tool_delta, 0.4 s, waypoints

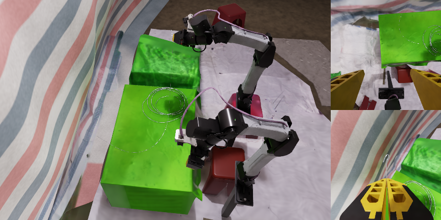R 43 781 1016, -77 40 50, 63 60 49, 0. L 94 890 478, -44 89 9, 15 -3 99, 94. Camera 1192, 0 80 61, 100 0 0

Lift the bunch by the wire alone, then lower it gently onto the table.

R498500503500499500499 L501502506500499499489
